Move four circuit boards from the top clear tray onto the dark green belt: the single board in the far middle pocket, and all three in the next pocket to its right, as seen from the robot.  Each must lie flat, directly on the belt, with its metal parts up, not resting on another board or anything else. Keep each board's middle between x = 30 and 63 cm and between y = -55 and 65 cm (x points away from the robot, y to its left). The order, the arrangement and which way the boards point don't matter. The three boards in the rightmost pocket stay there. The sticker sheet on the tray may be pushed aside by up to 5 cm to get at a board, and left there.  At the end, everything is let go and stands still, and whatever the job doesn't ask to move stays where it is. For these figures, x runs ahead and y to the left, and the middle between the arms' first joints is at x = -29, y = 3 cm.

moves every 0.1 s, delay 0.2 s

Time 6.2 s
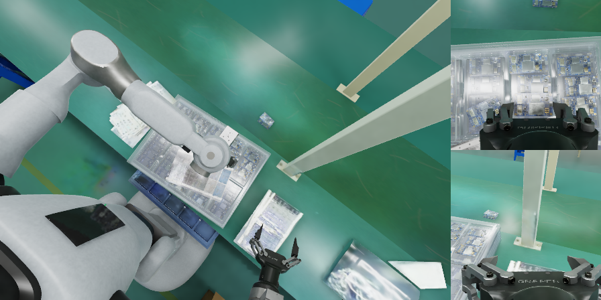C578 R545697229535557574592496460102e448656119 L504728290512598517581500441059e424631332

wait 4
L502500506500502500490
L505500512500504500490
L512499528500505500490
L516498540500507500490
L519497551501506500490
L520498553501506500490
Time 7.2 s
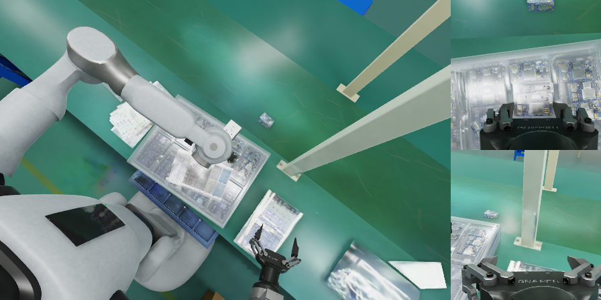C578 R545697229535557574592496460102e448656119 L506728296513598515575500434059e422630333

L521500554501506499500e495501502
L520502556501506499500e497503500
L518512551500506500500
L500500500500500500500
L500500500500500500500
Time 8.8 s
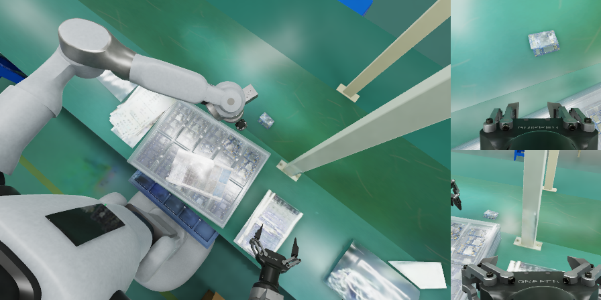C578 R545697229535557574592496460102e448656119 L517729323517598510553499415044e421625335

L495497496501515500500
L495496496501515500500
L494495493501515500500
L493495493501515501500e510465494
L493495489501515501500e510470494
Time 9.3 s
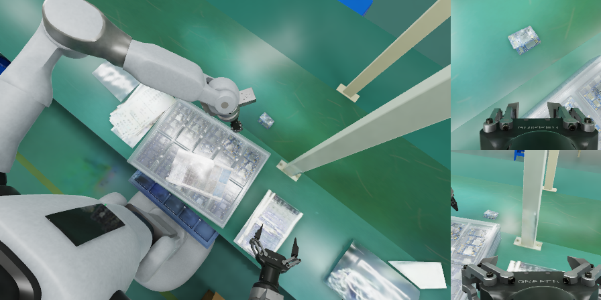C578 R545697229535557574592496460102e448656119 L516727320520598505528499404044e423609336

L493495491502515500500
L492497488501515500500
L491498486500514500500e505480495
L492499488500514500500e507479493
L492500489500515500500
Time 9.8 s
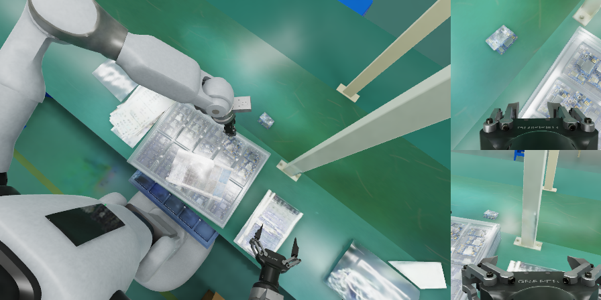C578 R545697229535557574592496460102e448656119 L512725315521598500501500400044e426597334

L493501490500515500500
L494501490500515500500e510484491
L495501491501515500500e513482488
L495502493501515500500
L495503493500514500500
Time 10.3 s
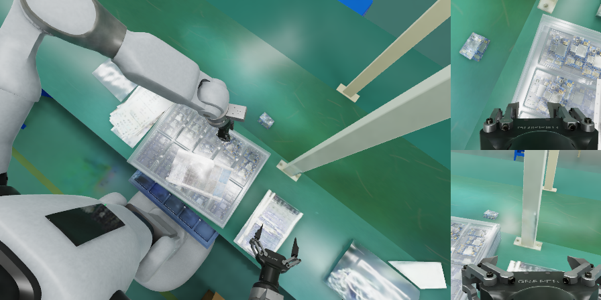C578 R545697229535557574592496460102e448656119 L509725309521598494474500404044e429589330

L496503494500514500500
L497502495501515500500
L497502496501515500500
L498501497500514500500
L499501498500514500500
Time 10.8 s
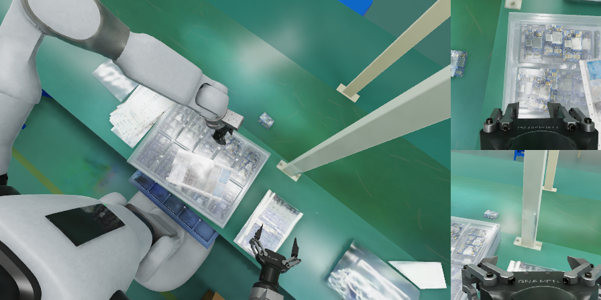C578 R545697229535557574592496460102e448656119 L506726305518598489448500415044e433586328

L500501499501511500500
L500500499501508500500e498505503
L500500500500505500500e494508507
L500501499
hold
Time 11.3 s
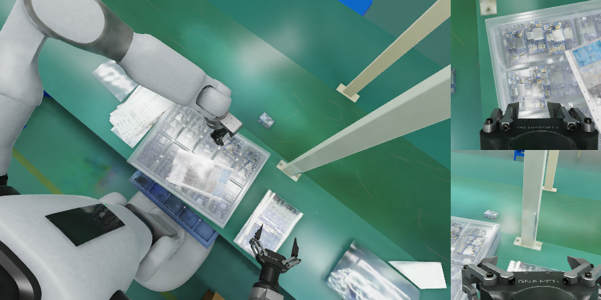C578 R545697229535557574592496460102e448656119 L505727304515598487431501427044e434586326

hold
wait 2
L502502499
L503504497
L505509494500499500500
L506513492
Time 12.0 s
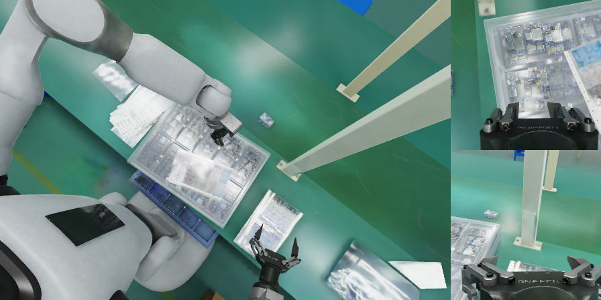C578 R545697229535557574592496460102e448656119 L506727304516598486431500427044e434588327

L504514494e501518503
L503512498e498517505
L502508500
L501504501
L501502501501500499482
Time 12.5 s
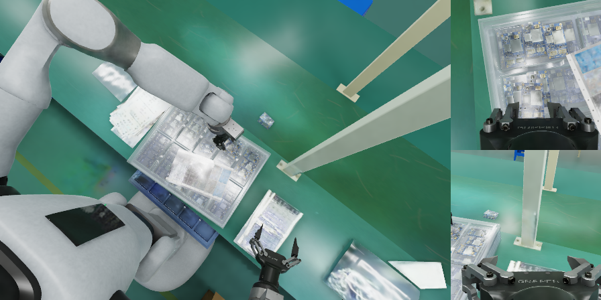C578 R545697229535557574592496460102e448656119 L507734301515598486432500427044e435594328

L501501500501500500482
L500500499500500500488
L500499499499500500493
L500493499499500500493
L500486499500500500493
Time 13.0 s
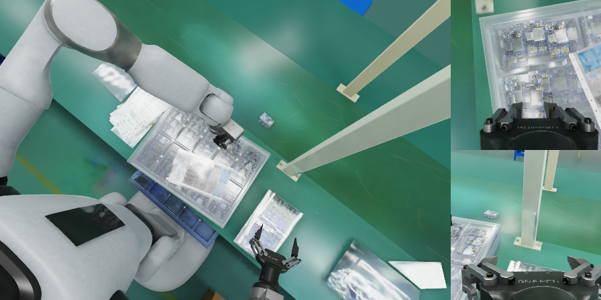C578 R545697229534557574592496460102e448656119 L507734302516598487432501427033e435594328

L502479501
L502476502e491488503
L502485502e493494503
L501495500
hold
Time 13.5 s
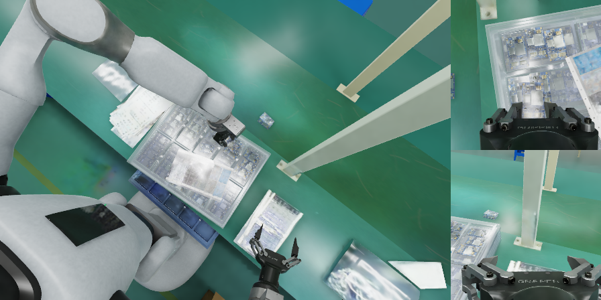C578 R545697229534557574592496460102e448656119 L508726302516598487432501427033e433590329

hold
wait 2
L502500505500499500490
L504500511499497499490
L510500525499494498490
L512501536499492498490
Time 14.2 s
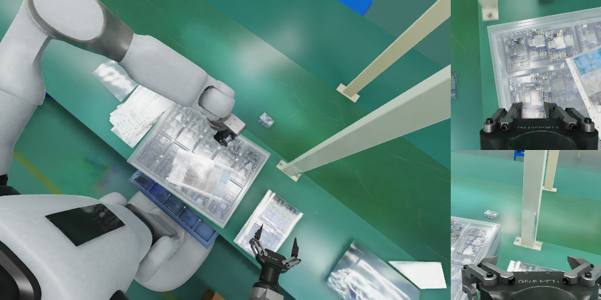C578 R545697229534557574592496460102e448656119 L508726303516598486433501426033e432590329

L518503549499488497490
L520506558498486496490
L520517558498486496490
L518527554499486497490
L514534541498488497490e501545501
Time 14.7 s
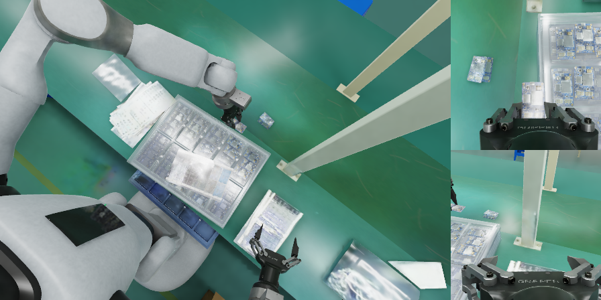C578 R545697229534557574592496460102e448656119 L516728323524596486447501415033e430597331

L513535533499489497490e500546499
L509533526499491497490
L507529521500494498490
L506523513500497499490
L504520508
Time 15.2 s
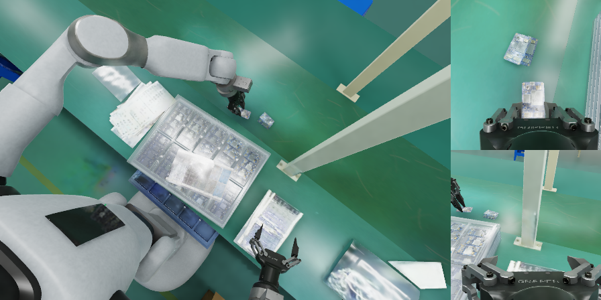C578 R545697229534557574592496460102e448656119 L522745340530595489463501407033e431617331

L502514505
L500510503
L501504502e498508499
Le497506501
hold
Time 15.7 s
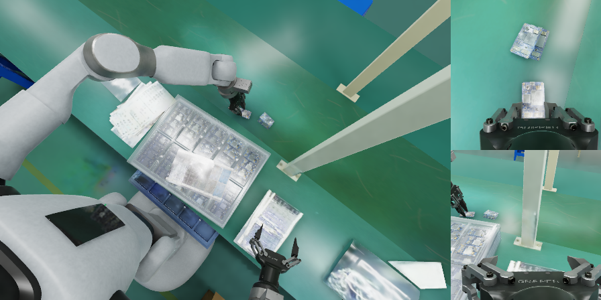C578 R545697229534557574592496460102e448656119 L523753343531595489464501407033e433625328

hold
hold
L499500501500500500514
L500499501500500500511
L500494500500500500508
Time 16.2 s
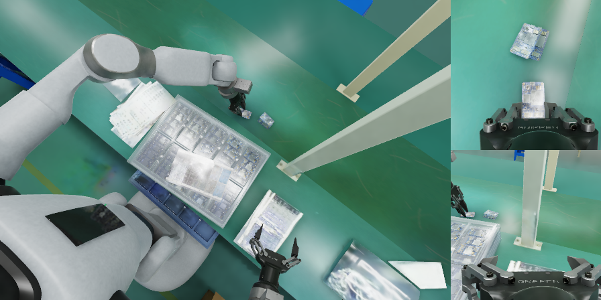C578 R545697229534557574592496460102e448656119 L523753343531594489464501407034e433626328

L500489500
L500477496
L498468490500502500500
L495459476501506502500
L491456465501508503500
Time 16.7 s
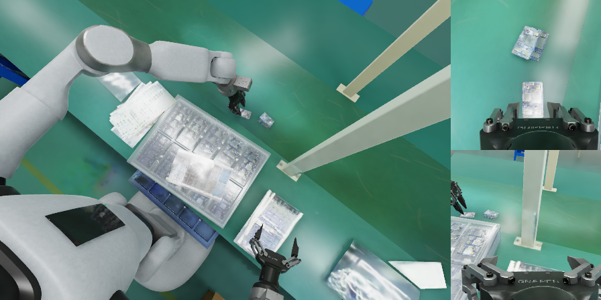C578 R545697229534557574592496460102e448656119 L522747343530595490465501407043e430620330

L488462451501510503500e486468509
L483471446501510503500e488473506
L482485438500510503500
L481495440501510504500
L481502446501509504500
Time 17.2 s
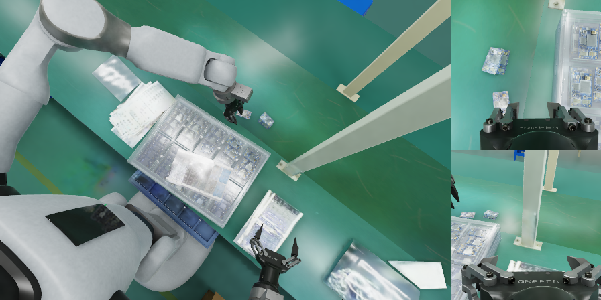C578 R545697229534557574592496460102e448656119 L517728324524596489452502412043e425604335

L486501453500508502500
L489501463500506502500e512486492
L490501471501504502500e516482490
L494500482501503501500
L494502488
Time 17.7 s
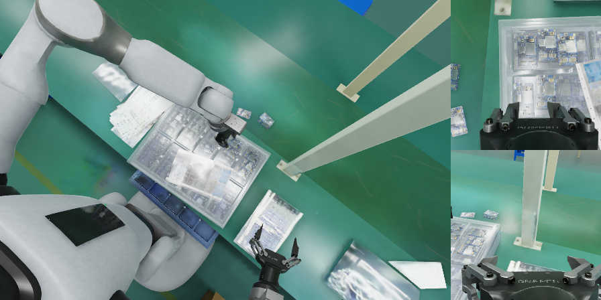C578 R545697229534557574592496460102e448656119 L509729302518598488442501419043e428599333

L498501495
L498501497e505492496
L499500498e505492496
hold
hold
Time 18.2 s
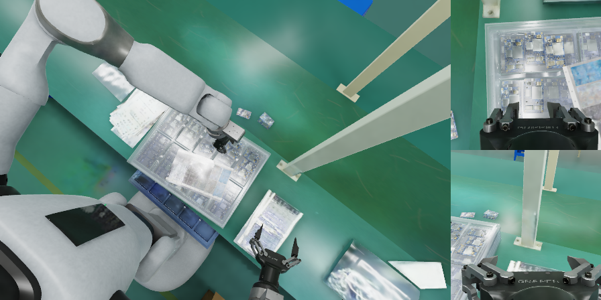C578 R545697229534557574592496460102e448656119 L507729298517598488441500419043e430596331

hold
L503502497
L505503494
L510507489
L515509486e521502486
L512512489e519502487
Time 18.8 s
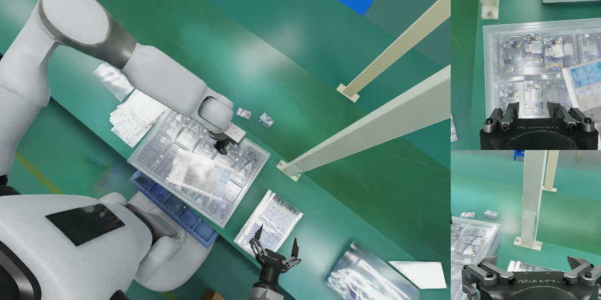C578 R545697229534557574592496460102e448656119 L509730296517598488440500420043e432596330

L507514499
L502512503
L500508500
L501504501
L501503500
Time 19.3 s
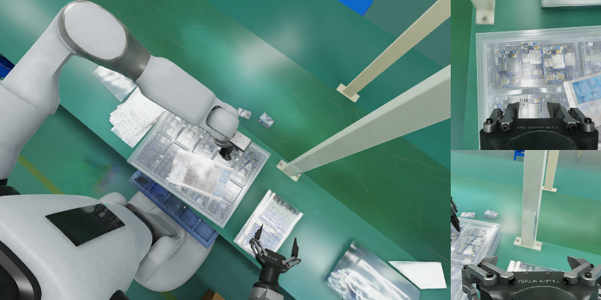C578 R545697229534557574592496460102e448656119 L512735292517598488441500420043e439599326

L501502501
hold
Le503497497
Le503497497
hold
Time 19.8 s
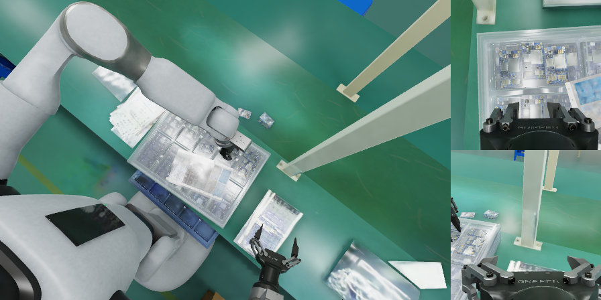C578 R545697229534557574592496460102e448656119 L513736293517598488441500420043e439599326

hold
hold
hold
L499500500500500500482
L499500500500500500482
L499500500500500500488
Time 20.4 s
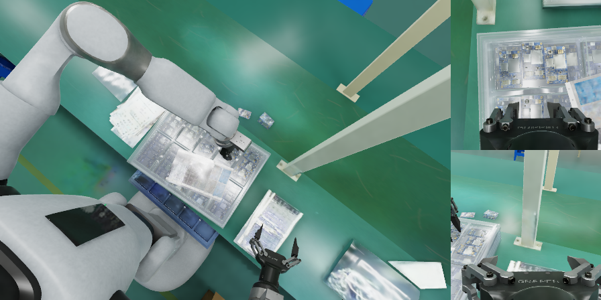C578 R545697229534557574592496460102e448656119 L513736293517598488440500420041e439599325

L499499500500500500493
L499493500500500500493
L500486500500500500493
L502479502
L502476502
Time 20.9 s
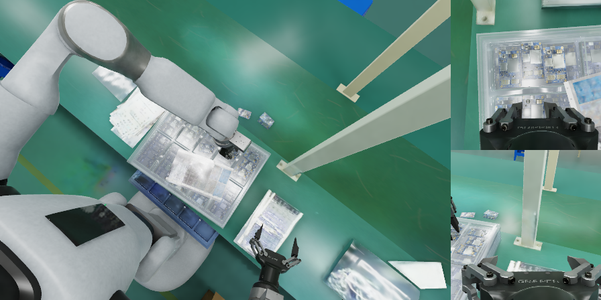C578 R545697229534557574592496460102e448656119 L512734293517598488440501420033e439597326

L502485503
L501495500
hold
hold
L499500505
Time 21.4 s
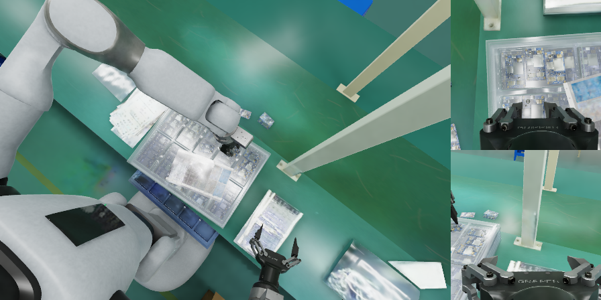C578 R545697229534557574592496460102e448656119 L513728294517598488440501420033e437592326

L499500511500498500490
L501500529501496500490
L501499539500495500490
L502498555501493499490
L502498563501492499490
L501503567501491500490
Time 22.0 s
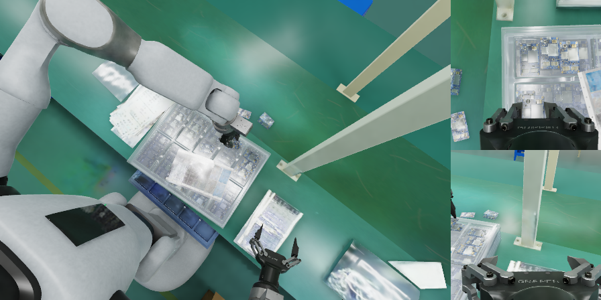C578 R545697229534557574592496460102e448656119 L513728304517598488444500417033e435593328

L501508568501491500490
L501519562501492500490
L502526558501491499490
L500531548501492500490
L501530542501494500490
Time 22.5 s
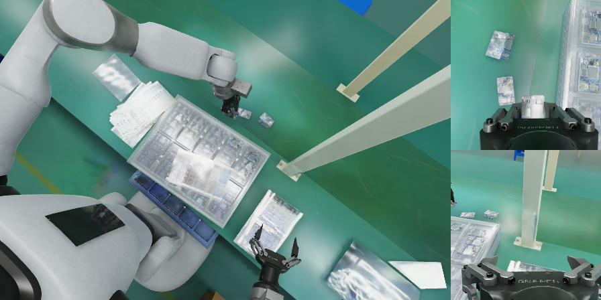C578 R545697229534557574592496460102e448656119 L513733335519598491457500410033e432599331

L503528533501496499490e503537497
L501526528e502536496
L502522516
L503519511
L503513504
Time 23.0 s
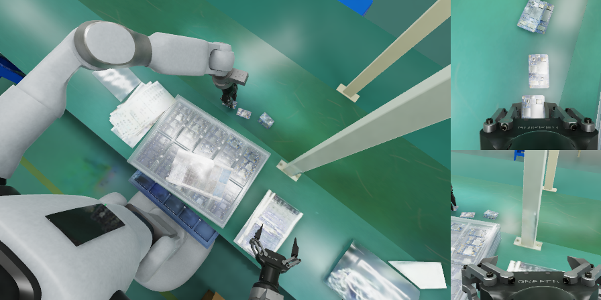C578 R545697229534557574592496460102e448656119 L513748351520598493464500407033e434617329

L500509503
L500503502
hold
hold
hold
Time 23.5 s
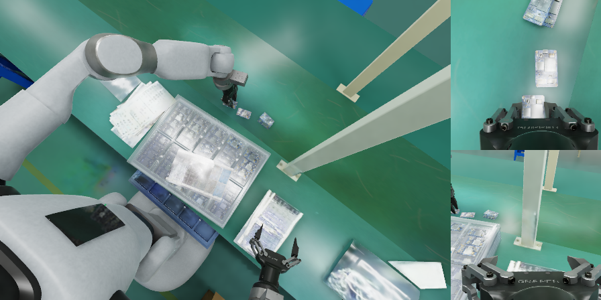C578 R545697229534557574592496460102e448656119 L513753353520598493465501406033e435623327

L501500501500500500514
L501499501500500500511
L500494500500500500508
L500489500
L500477495500501500500
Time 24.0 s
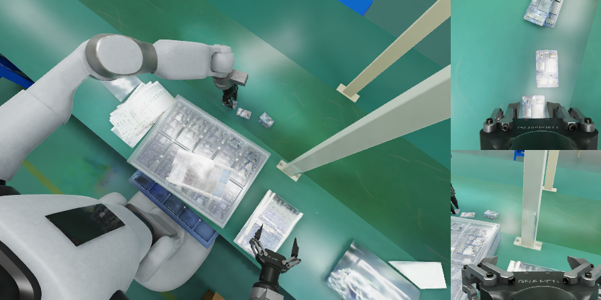C578 R545697229534557574592496460102e448656119 L513753353520598493464501407042e435621327

L500468489500502500500
L502462470499505500500e484466513
L500461456499508500500e483466511
L501466445498509500500
L500471443499509500500
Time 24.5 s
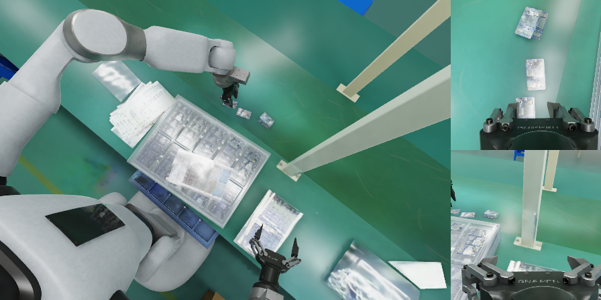C578 R545697229534557574592496460102e448656119 L513739347519598493460502408043e431610331

L499483446499508500500
L498492451499507500500
L498499461499505500500
L500500467499504500500
L500501479e509493494
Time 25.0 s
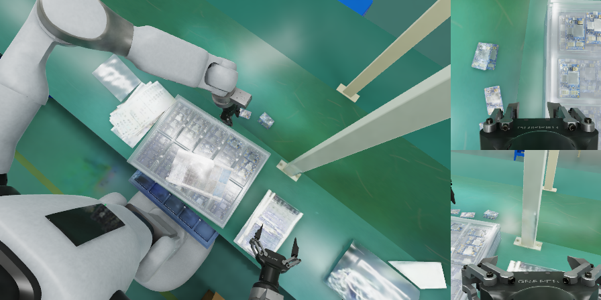C578 R545697229534557574592496460102e448656119 L513729322519598490448502415043e429598332

L501500486e510491493
L500500496
hold
hold
hold
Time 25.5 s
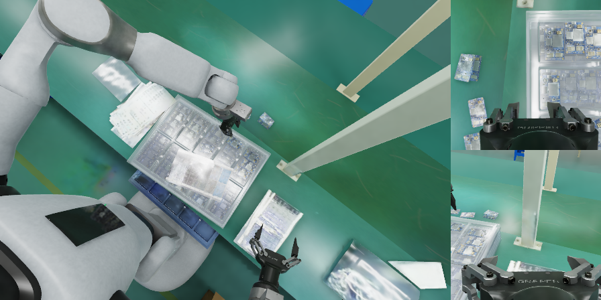C578 R545697229534557574592496460102e448656119 L513729314518598489445501416043e431596331

L504502499
L508504499
L511509498
L512511499
L508510499
L504507501
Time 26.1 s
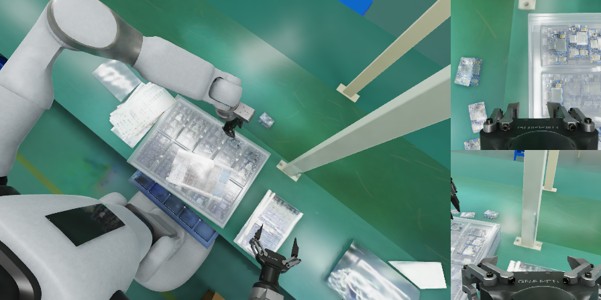C578 R545697229534557574592496460102e448656119 L516732313518598489445501416043e434598329

L502505503e505501496
L502504504e506500496
L501504504
L501505502
L498504498
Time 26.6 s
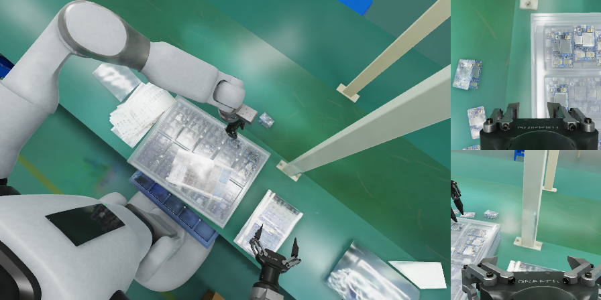C578 R545697229534557574592496460102e448656119 L518735314518598489445501416043e437601327

L497502495
L497500494
L496499496
L498495498
L499490500
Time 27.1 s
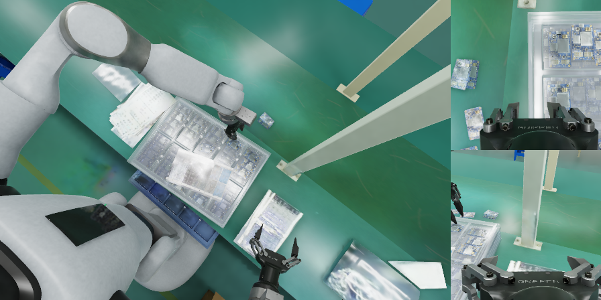C578 R545697229534557574592496460102e448656119 L517736312518598490445501416043e437601327

L496487493
L491487486
L487494478
L485500476
L488508483
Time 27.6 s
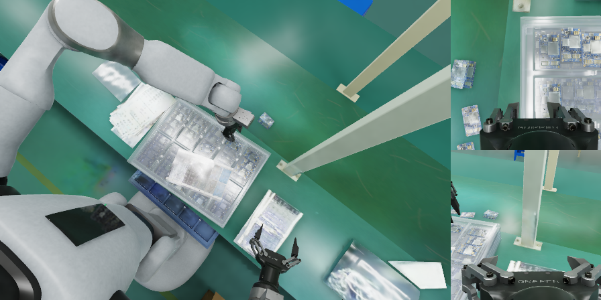C578 R545697229534557574592496460102e448656119 L515732309519598490446502416043e435597329

L495513491
L499512498e507503496
L500508501e508499495
L501502503501500500482
L501500503500500500482
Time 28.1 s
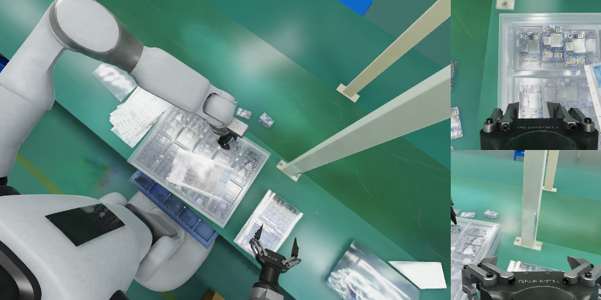C578 R545697229534557574592496460102e448656119 L511736303518598489445501416043e435598329

L500500501500500500488
L500500501500500500493
L500493501500500500493
L500486501500500500492
L501479502
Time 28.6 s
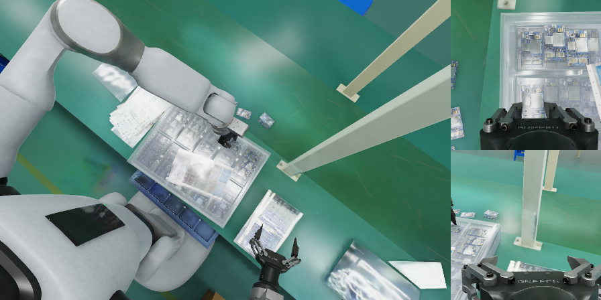C578 R545697229534557574592496460102e448656119 L511736303518598489445501416033e435597328

L502476502
L502485501e500487497
L501495500e502494497
L498501499
hold
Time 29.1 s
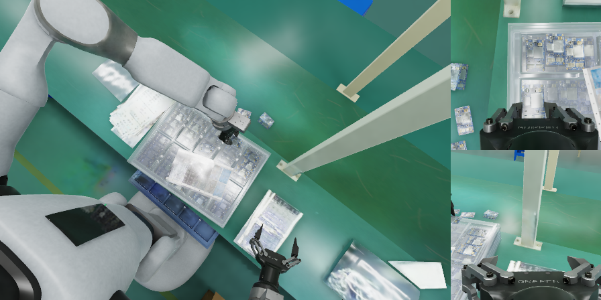C578 R545697229534557574592496460102e448656119 L512727305519598489445501416033e434591328

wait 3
L498500506500499501490
L497500512
L494499529500497500490
L491499541501496499490
L487499556501494499490
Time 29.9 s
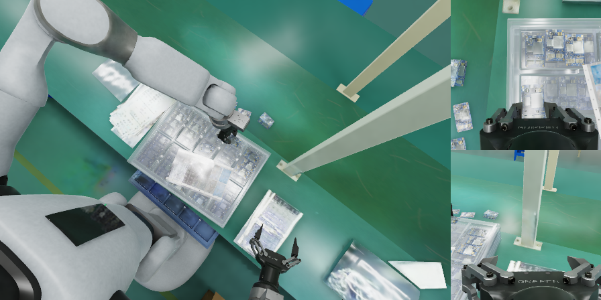C578 R545697229534557574592496460102e448656119 L510728307517598488446500416033e433591329

L484499560500494500490
L483505568501493500490
L485511567501493500490
L484522562501493500490
L485528559502493500490
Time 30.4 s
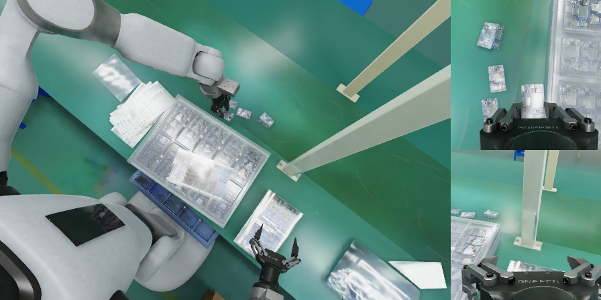C578 R545697229534557574592496460102e448656119 L503729334519598490454500411033e425592334

L486529551501494500490
L488527547501494500490e494535504
L491525540501496500490e495535503
L494524531
L498522521
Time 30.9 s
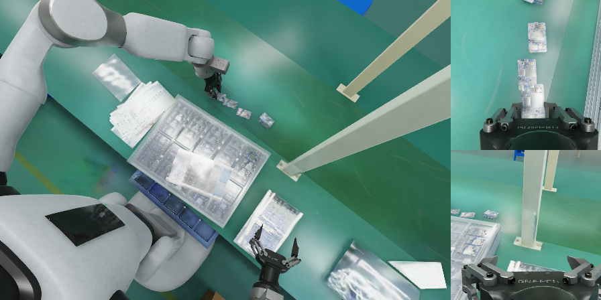C578 R545697229534557574592496460102e448656119 L496743359519598492463500407033e423606336

L499521514
L499515506
L499510504
L500504503
L499502501e496504501
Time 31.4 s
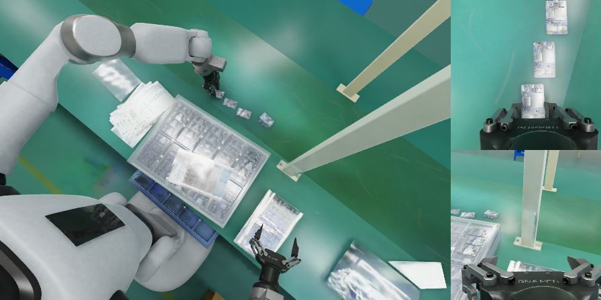C578 R545697229534557574592496460102e448656119 L495753366520598492464500407033e424618335

Le496502502
hold
hold
L499500501500499500514
L499500501500499500511
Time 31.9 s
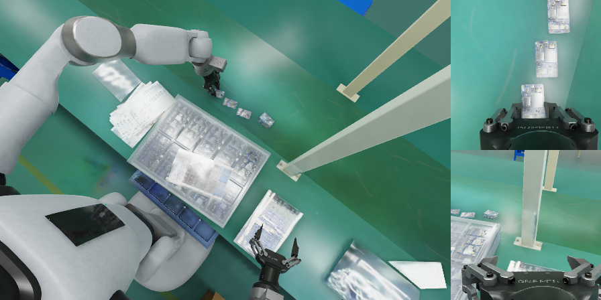C578 R545697229534557574592496460102e448656119 L495753366520598493464501407033e423619335

L500494500500499500507
L501488500
L501475494
L499466487
L496460469500499500500
